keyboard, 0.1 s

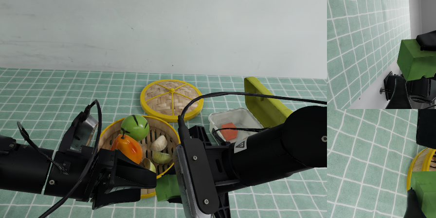R 25 345 198, -64 75 17, -21 -38 90, 33. L -27 325 186, 91 40 8, 41 -90 -13, 54. Camera 530, 2 67 74, 100 -2 0

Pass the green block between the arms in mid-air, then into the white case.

R> d10 r1 w8 l2 x6 L> a9 r4 w2 q1 x1
